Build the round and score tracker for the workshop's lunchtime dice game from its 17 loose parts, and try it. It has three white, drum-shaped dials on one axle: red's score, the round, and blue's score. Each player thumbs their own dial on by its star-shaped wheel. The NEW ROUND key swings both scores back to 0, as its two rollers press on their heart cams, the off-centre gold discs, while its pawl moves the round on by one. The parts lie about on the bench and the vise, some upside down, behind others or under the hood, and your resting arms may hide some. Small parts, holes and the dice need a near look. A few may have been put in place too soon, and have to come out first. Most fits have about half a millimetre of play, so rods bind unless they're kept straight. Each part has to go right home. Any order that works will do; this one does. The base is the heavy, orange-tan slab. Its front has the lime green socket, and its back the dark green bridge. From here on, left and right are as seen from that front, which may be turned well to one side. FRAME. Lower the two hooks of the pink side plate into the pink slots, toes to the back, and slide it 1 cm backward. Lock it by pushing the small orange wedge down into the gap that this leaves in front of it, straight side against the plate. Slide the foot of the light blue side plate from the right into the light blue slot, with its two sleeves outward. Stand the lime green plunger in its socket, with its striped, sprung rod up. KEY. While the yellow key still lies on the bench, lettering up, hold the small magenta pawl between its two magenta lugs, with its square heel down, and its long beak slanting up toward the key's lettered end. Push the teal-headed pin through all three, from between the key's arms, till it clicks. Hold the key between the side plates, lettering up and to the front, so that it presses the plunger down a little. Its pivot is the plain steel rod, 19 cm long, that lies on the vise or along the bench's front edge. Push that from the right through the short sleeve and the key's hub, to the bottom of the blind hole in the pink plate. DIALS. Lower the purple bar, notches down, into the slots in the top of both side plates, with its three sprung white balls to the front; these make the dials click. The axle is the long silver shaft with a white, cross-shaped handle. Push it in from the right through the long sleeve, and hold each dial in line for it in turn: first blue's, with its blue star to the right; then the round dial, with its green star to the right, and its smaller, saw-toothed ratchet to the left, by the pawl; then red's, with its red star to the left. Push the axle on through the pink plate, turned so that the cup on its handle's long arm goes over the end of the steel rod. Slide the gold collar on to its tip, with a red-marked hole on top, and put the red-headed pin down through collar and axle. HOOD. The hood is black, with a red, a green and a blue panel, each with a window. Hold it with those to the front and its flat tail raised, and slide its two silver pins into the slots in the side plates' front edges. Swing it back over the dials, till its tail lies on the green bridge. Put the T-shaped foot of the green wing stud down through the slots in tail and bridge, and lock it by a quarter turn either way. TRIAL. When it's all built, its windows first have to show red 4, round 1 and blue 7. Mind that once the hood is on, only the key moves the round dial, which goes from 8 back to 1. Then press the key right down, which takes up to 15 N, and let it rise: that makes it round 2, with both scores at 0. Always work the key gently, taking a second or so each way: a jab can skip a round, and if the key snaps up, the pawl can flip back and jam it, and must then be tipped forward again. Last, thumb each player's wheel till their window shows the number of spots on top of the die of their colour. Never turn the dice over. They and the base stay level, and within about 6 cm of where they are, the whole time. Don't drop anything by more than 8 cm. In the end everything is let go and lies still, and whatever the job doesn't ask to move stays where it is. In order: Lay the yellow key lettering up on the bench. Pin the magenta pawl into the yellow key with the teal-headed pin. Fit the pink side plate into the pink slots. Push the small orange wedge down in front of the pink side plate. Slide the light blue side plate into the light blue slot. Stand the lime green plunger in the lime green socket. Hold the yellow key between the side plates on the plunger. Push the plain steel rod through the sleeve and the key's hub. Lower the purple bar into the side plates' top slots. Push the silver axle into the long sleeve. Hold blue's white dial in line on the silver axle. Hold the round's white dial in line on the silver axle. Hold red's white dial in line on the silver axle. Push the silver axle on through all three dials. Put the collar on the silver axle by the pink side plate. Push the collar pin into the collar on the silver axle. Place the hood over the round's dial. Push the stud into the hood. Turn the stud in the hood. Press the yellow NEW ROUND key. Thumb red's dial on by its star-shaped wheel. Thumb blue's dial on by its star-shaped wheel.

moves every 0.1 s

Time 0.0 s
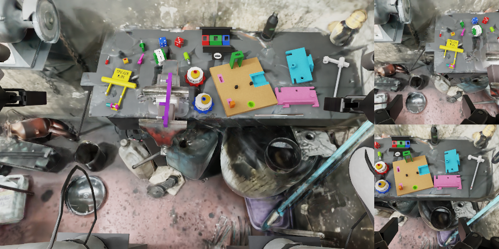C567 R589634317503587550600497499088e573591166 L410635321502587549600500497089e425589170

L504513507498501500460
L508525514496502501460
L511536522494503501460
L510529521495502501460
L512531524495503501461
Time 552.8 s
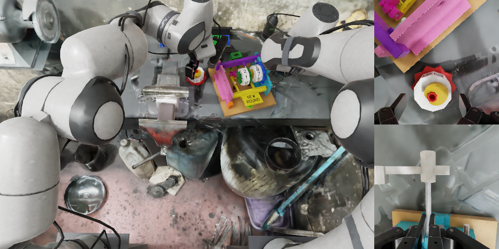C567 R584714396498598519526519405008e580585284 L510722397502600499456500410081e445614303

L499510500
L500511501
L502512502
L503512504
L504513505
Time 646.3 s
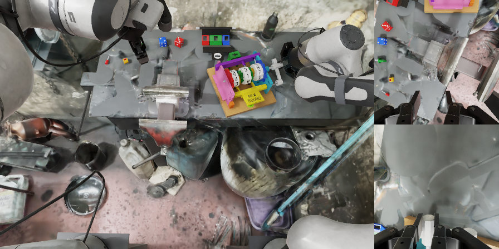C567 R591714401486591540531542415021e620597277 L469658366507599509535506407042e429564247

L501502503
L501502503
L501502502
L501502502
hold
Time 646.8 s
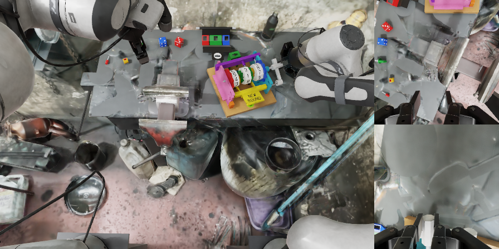C567 R591714401486591540531542415021e620597277 L469658366507599509535506407042e429564247

hold
hold
L500498501
L500498501
L500498501
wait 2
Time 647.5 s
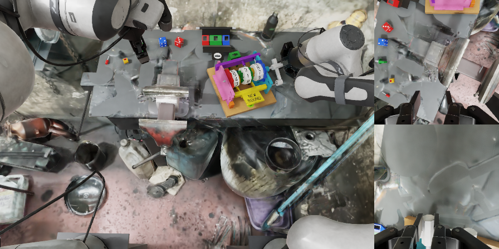C567 R591714401486591540531542415021e620597277 L469658367507599509535506407042e429564248

L485500500499500499500
L470500500498500497500
L457500499498500495500
L462500497498500495500
L460501494498500495500
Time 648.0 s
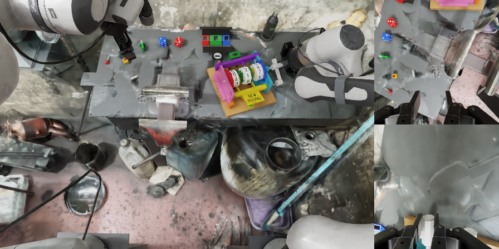C567 R591714401486591540531542415021e620597277 L459658370512599509536504407042e427564248

L460500491499500494500
L456499489499500493500
L464498488499500495500
L464499495500501495500
L466500501500501495500
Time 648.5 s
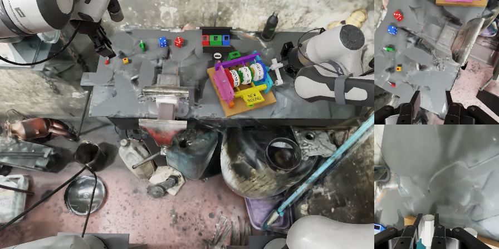C567 R591714401486591540531542415021e620597277 L444658372519598509537502407042e425564249

L464501507500501494500
L470505520499500495500
L479509532499501495500
L489512541499501496500
L496511534498501497500
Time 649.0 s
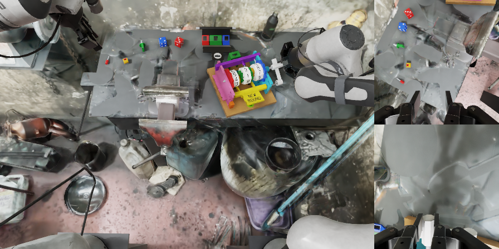C567 R591714401486591540531542415021e620597277 L435660380523597511538501407042e421566255

L498515536498501498500
L498519537
L497522541
L497519533
L498524533
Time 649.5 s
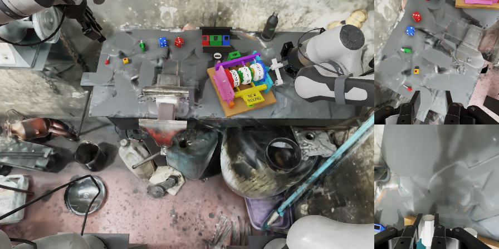C567 R591714401486591540531542415021e620597277 L434666393527596510538499407042e417572269

L498528533
L498533535
L498527529
L498532527
L498536526500500503500
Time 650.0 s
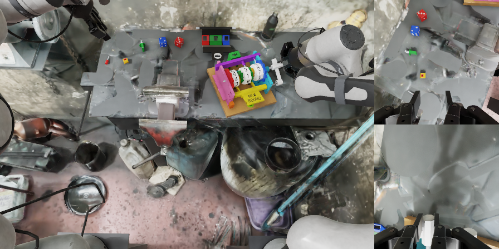C567 R591714401486591540531542415021e620597277 L434676402528596509536498407042e415579280

L497541527500499503500
L497534521500499503500
L497537519499500504500
L497539517500500504500
L497544518500500504500
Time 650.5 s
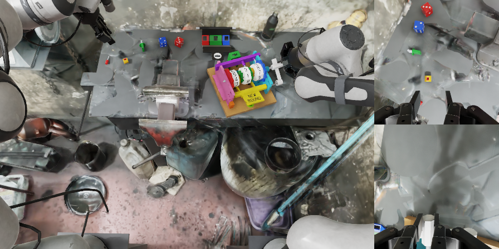C567 R591714401486591540531542415021e620597277 L434690409528596509537498407042e413587288

L497536514500500504500
L497532511500500504500
L497527509500500504500
L497526507500500504500
L497527506500501504500
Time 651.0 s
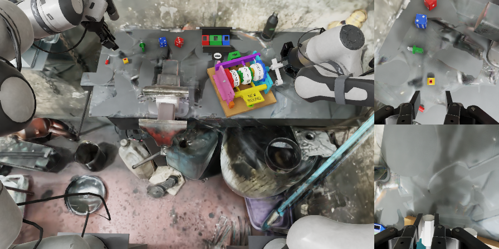C567 R591714401486591540531542415021e620597277 L434701412529595509538498407042e413593293

L497528506500501505500
L497529506500501505500
L497527506500501505500
L497525505500501504500
L497524504500501504500
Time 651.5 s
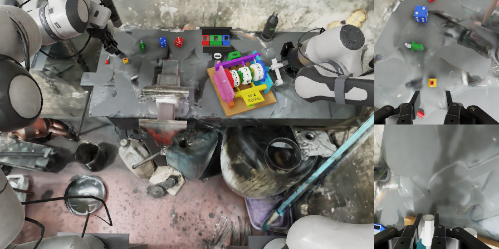C567 R591714401486591540531542415021e620597277 L434710413528595509538497408042e412598297

L497523504500501504500
L497522503500502504500
L497520503501502505500
L497517503501502505500e510508506
L498512502501502505500
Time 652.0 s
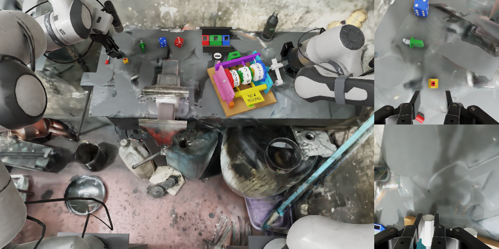C567 R591714401486591540531542415021e620597277 L434716414528596509538498408042e412601299

L498511502500502504500
L499510502500502503500
L499511502500502503500
L499512501500502503500
L499510501500502503500
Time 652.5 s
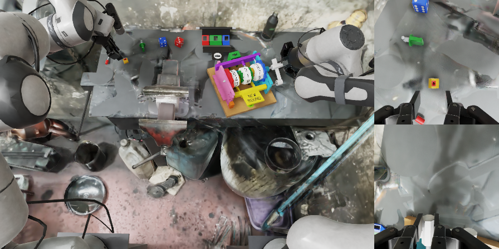C567 R591714401486591540531542415021e620597277 L434719414527596509538498408042e413603300

L499508501501502503500
L499505501501501503500
L499504501501501503500
L500503500500502503500
L500503499500502503500
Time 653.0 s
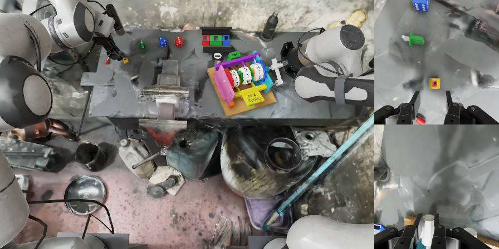C567 R591714401486591540531542415021e620597277 L433720415526596509538498407042e413603300

L500503499
hold
hold
hold
hold
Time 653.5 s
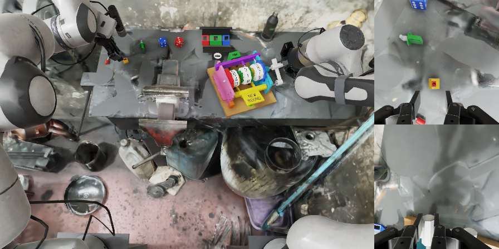C567 R591714401486591540531542415021e620597277 L433721415525596509536499407042e414603301

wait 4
R498500499
R496500498499501499490
R494500498
R493500497
R491500496498501499490
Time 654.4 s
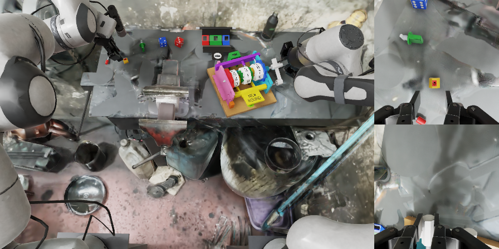C567 R591714401486591540531542415021e619597278 L433721415525597509536499407042e414603301

R490500495
R489500494
R487500493497501499490
R486500493499501500490
R485500492500501501490
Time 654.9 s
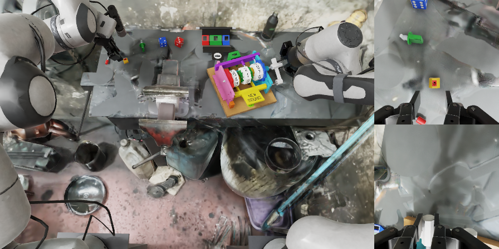C567 R591714401487591539532541415021e619596278 L433721415525597509536499407042e414603301

R484501492499501501490
R482501491498501500490
R481501491499501501490
R480500490501501501490
R479500490500501501490
R478500489
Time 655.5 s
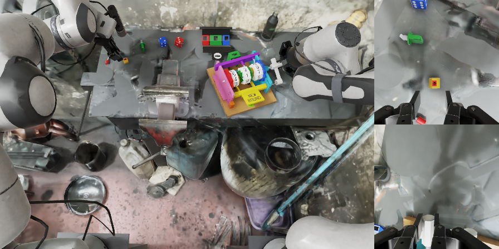C567 R590714401488591539532541414021e618596278 L433721415525596509536499407042e414603301

R478501489
R479501489
R479500489
R479500489
R479500489
R479500489
R479500489
R479500489
R479501489497501502490
R479501489494501501490
R479501489491501500490
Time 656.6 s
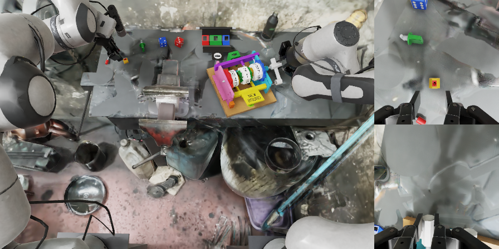C567 R590714401489592538532539414021e617596279 L433721415525596509536499407042e414603301

R480501489489501499490
R480501489495501501490
R481501490501501504490
R481501489506501506490
R481500490510500507490
